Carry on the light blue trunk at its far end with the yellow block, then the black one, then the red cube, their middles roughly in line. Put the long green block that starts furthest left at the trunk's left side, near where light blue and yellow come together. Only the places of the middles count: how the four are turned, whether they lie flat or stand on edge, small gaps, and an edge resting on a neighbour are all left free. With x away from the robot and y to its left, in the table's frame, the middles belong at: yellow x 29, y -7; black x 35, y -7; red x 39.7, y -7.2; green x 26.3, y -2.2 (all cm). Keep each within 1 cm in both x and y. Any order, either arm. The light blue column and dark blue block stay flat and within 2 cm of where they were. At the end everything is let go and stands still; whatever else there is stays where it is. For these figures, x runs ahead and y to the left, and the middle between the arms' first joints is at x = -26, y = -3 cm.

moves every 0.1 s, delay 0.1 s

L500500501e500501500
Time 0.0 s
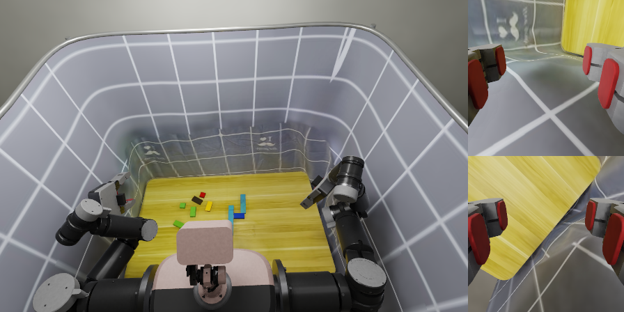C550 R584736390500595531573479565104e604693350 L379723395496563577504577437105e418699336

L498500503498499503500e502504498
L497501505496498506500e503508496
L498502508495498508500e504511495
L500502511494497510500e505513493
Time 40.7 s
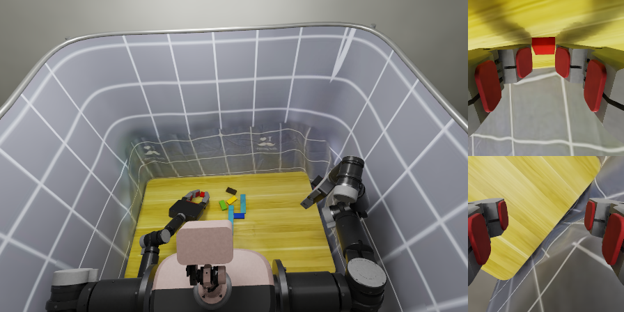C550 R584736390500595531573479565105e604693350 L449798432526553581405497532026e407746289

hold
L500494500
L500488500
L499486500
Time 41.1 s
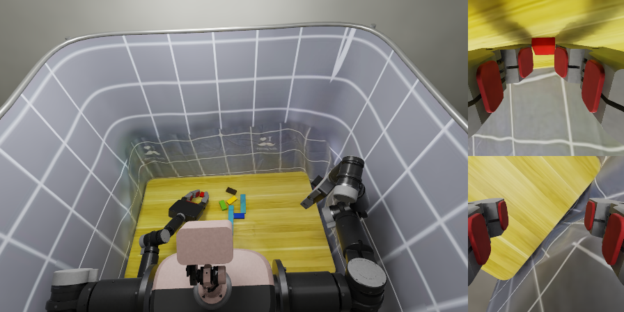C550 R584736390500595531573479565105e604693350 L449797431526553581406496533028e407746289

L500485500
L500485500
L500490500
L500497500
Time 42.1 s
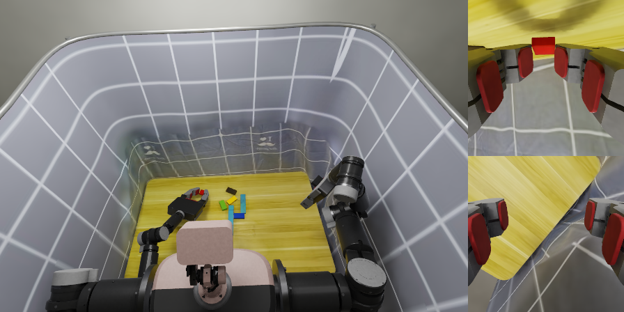C550 R584736390500595531573479565105e604693350 L452791431527553580406497533028e410745291

L572486506501507493500e504494527
L579488504501509495500e504491533
L575493502500509497500e504487537
L561499504500507500500e504484539
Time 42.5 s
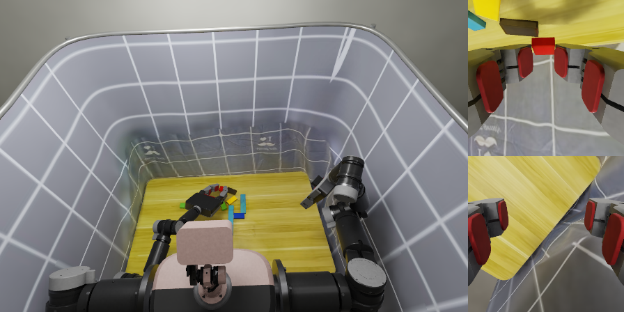C550 R584736390500595531573479565105e604693350 L481787434540550577410506543028e411742302

L541505510500504503500e504481539
L520508517501501505500e503479536
L501508524502499506500e502479532
L489506528503498506500e501481526
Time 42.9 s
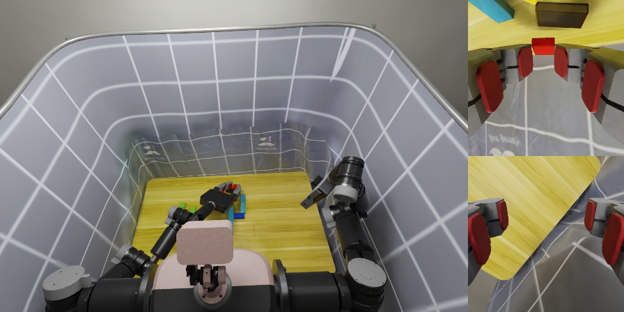C550 R584736390500595531573479565105e604693350 L496789439541552575411503546028e412734317

L484502526503497505500e501484519
L488499517502497503500e501490511
L495499507e501496504
hold
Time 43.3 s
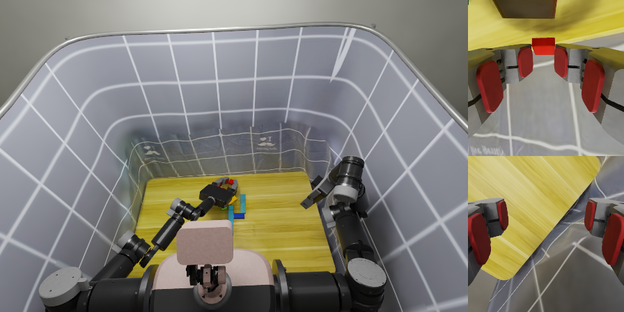C550 R584736390500595531573479565105e604693350 L491790448535552578410497543028e412729324

hold
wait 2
L500503500
L500505500
L500506500
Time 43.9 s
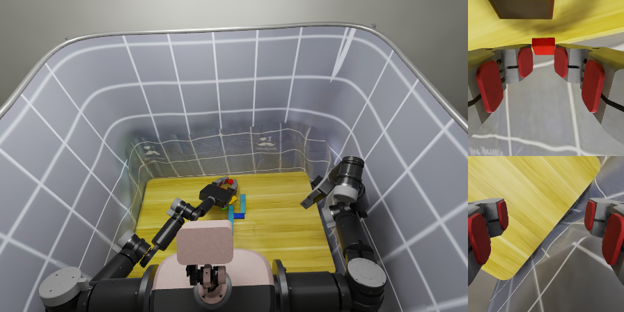C550 R584736390500595531573479565105e604693350 L490791448535552578410497543028e412729324

L500506500
L500505500
L500504500
L500504500
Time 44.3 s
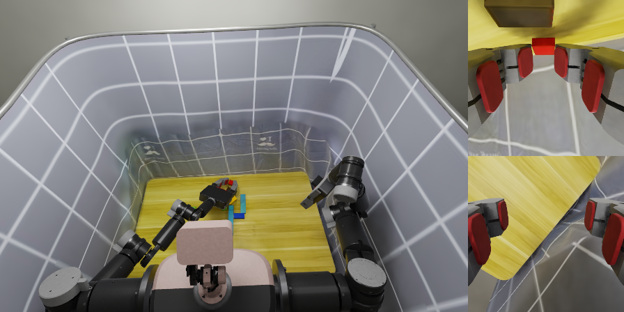C550 R584736390500595531573479565105e604693350 L490793448535552578410497543028e413728324

L500504500
L500503500
L500503500
L500503500
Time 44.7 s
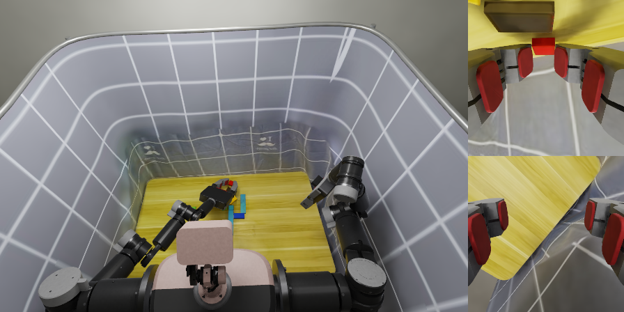C550 R584736390500595531573479565105e604693350 L490795448535552578410497543028e414728324

L500503500
L500502500
L500502499
L500502500
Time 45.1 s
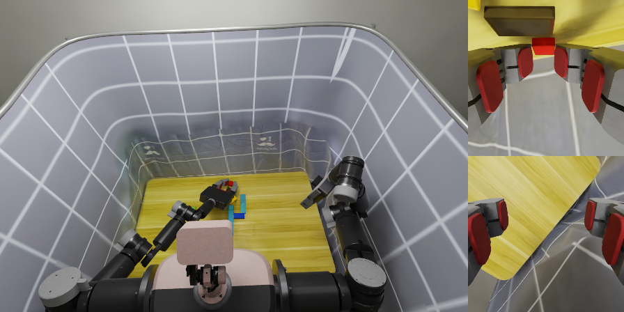C550 R584736390500595531573479565105e604693350 L490796448535552578410497543028e414728324

L500503500
L499503500
L500502500
L500502500
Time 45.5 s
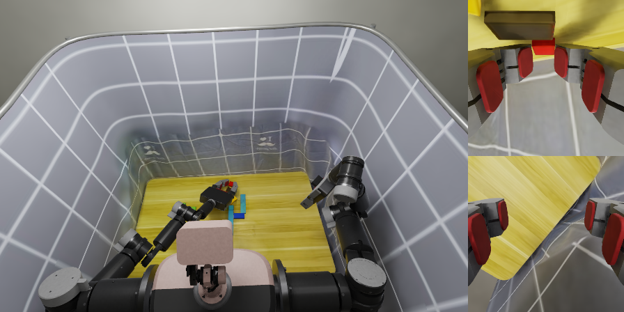C550 R584736390500595531573479565105e604693350 L490797448535552578410497543028e414728324

L500502500
L500503500
hold
hold
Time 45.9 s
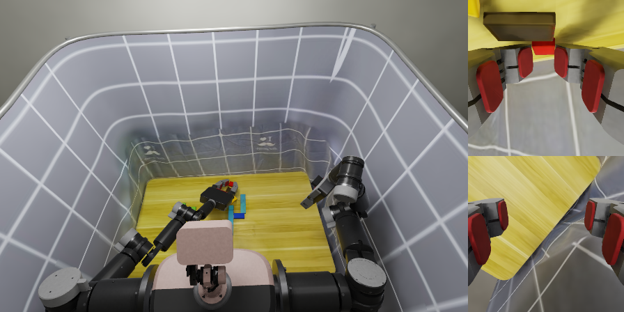C550 R584736390500595531573479565105e604693350 L491797448535551578410497543028e415727324

hold
hold
L499500500500500500540
L500499500500500500540
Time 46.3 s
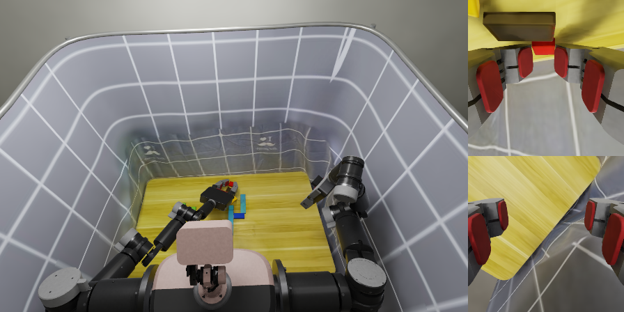C550 R584736390500595531573479565105e604693350 L491797448535551578410497543041e415727324

L500500500500500500522
L500500500500500500508
L500494500
L500487500
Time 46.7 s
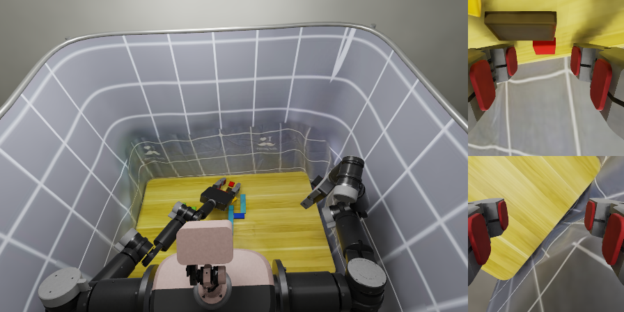C550 R584736390500595531573479565105e604693350 L491797448535552578410497543076e415727324

L500485500
L499486501
L500486501
L500490500
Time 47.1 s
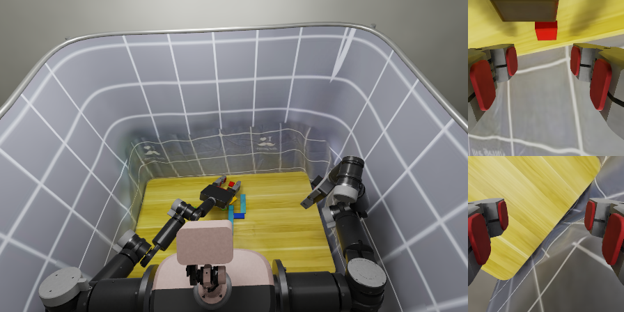C550 R584736390500595531573479565105e604693350 L492791448536552578410497543076e413728324

L500496500
hold
hold
hold
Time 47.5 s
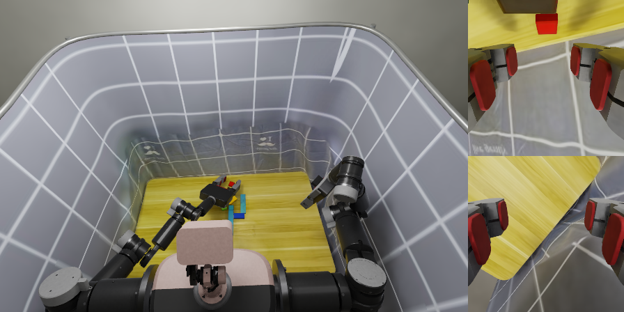C550 R584736390500595531573479565105e604693350 L492789448536551578410497543076e412729324

L501499498e499501500
L506496492499502499500e499503497
L512492486498504499500e500506492
L513488481497503497500e501508489
L511482480497503497500e500511486
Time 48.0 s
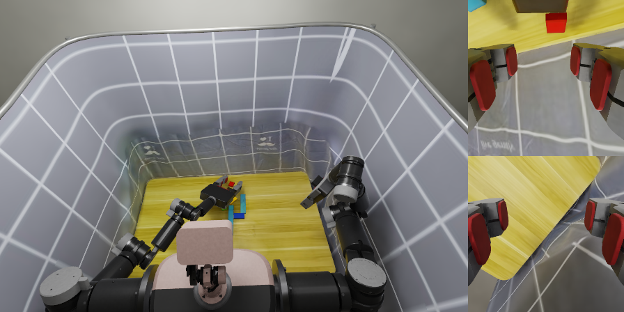C550 R584736390500595531573479565105e604693350 L495787444539552576411499546076e412731322

L503478481498504497500e499512483
L492474485499503497500e498514480
L478475489e498513479
L465477493e497512479
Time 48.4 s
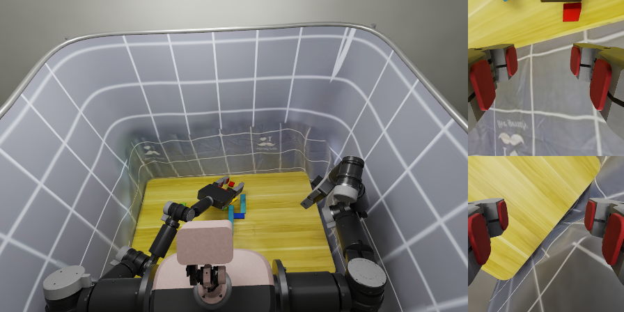C550 R584736390500595531573479565105e604693350 L495776436545553572414503551076e412736315

L453481496500498500500e497511479
L444487496500496501500e497510479
L441493496500495502500e497509480
L442498495500496503500e497507483
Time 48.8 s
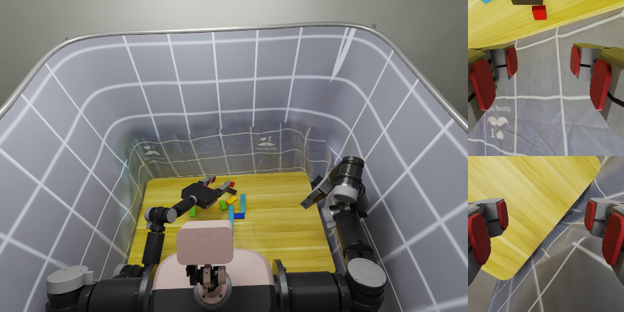C550 R584736390500595531573479565105e604693350 L478769434543553574413502549076e411740307

L448501494500496504500e497505486
L459502495499496503500e498504490
L476502496e499502495
L491501499e499501498
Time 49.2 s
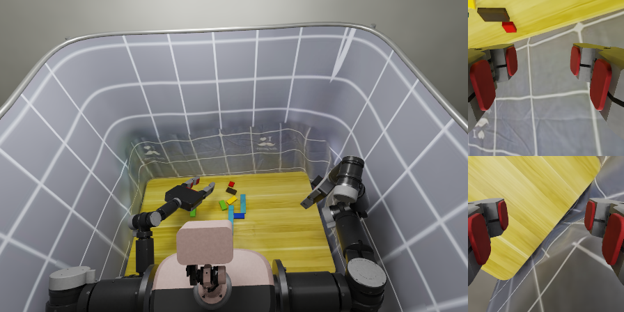C550 R584736390500595531573479565105e604693350 L455769431535555576410498544076e410742301

L498501500
hold
hold
hold
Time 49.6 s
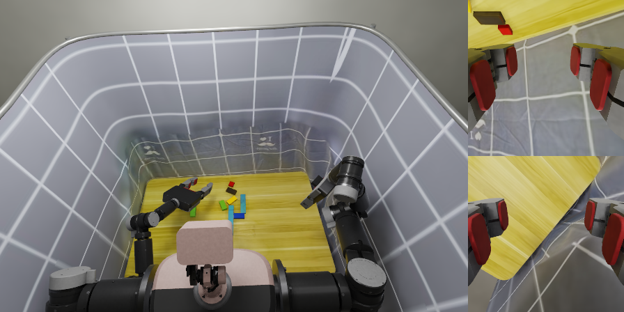C550 R584736390500595531573479565105e604693350 L454769431535555576410497543076e410742300

hold
hold
hold
hold
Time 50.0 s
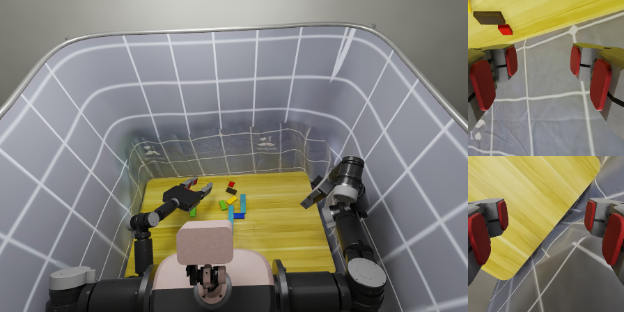C550 R584736390500595531573479565105e604693350 L454769431535555576410497543076e410742300

hold
hold
hold
hold
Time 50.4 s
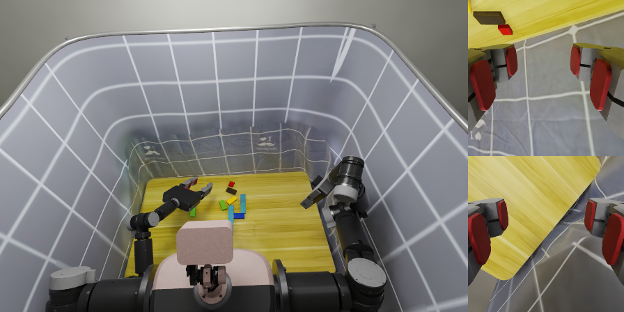C550 R584736390500595531573479565105e604693350 L454769431535555576410497543076e410742300

hold
hold
hold
hold
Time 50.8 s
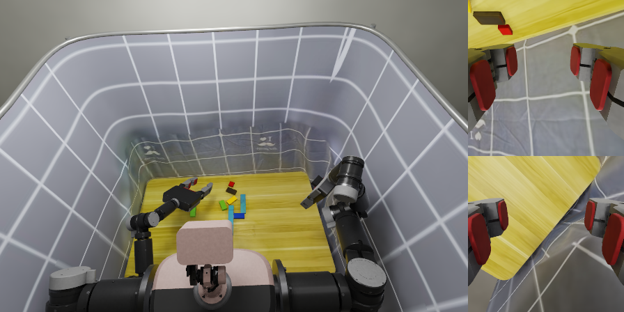C550 R584736390500595531573479565105e604693350 L454769431535555576410497543076e410742300

done
